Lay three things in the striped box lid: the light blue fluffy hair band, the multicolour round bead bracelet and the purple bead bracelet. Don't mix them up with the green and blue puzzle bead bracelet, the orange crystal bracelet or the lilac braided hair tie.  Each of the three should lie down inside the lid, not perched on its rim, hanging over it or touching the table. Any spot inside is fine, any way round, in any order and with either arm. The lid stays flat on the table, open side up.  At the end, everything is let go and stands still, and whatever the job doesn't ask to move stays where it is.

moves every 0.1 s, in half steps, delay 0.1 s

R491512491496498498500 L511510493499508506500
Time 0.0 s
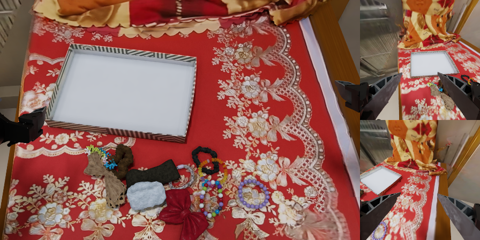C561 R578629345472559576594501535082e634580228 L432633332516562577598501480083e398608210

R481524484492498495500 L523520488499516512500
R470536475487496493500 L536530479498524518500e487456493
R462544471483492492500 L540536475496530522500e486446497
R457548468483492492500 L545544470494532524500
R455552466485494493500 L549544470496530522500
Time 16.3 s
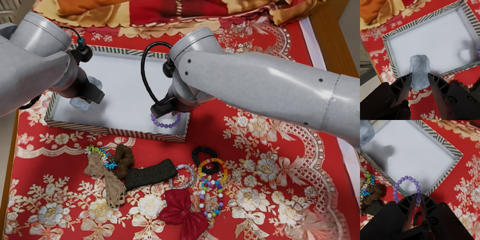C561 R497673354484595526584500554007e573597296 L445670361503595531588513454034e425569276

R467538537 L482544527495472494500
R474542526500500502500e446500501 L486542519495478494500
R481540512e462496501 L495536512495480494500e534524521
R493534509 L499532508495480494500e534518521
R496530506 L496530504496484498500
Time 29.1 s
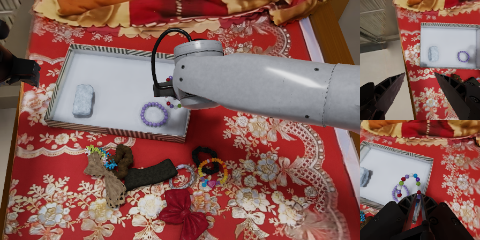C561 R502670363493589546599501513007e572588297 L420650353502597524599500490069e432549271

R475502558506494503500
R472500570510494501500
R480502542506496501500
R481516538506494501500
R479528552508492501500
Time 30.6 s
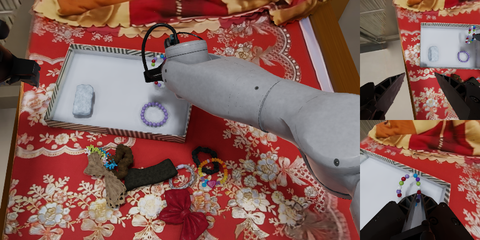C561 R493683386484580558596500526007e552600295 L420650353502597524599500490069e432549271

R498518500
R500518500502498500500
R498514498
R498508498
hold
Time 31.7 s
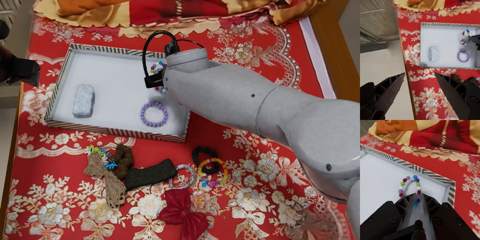C561 R493687386483579559596500528019e552602295 L420650353502597524599500490069e432549271

R502480500
R506446501
R510418501
R525394494
R540388483
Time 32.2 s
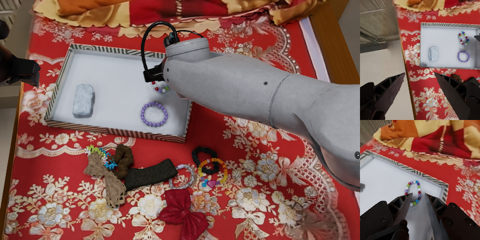C561 R494677384483580558596500529027e558596297 L420650353502597524599500490069e432549271

R554396477
R558404475
R550428478
R537446485e557478489
R521472492e533494493
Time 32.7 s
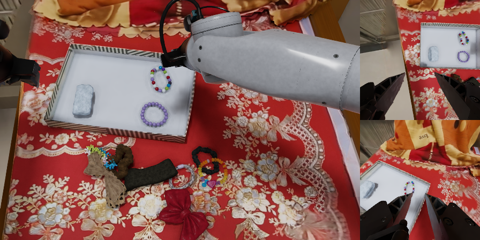C561 R504656378483579558596500529027e576582296 L420650353502597524599500490069e432549271

R508488499
R504498500
hold
hold
hold
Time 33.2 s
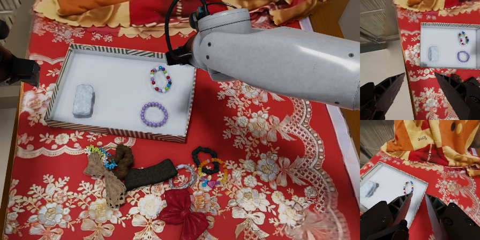C561 R506654377483579559596500528027e579581296 L420650353502597524599500490069e432549271

hold
hold
hold
hold
hold
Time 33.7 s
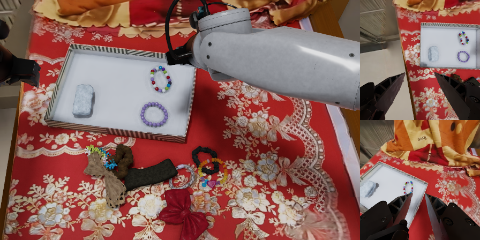C561 R506654377483579559596500528027e579581296 L420650353502597524599500490069e432549271

hold
hold
hold
hold
hold
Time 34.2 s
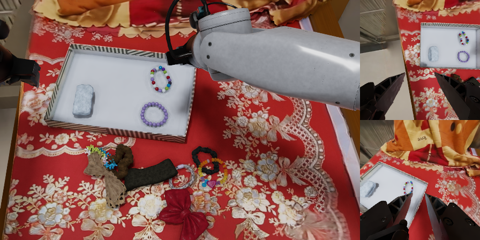C561 R506654377483579559596500528027e579581296 L420650353502597524599500490069e432549271

done
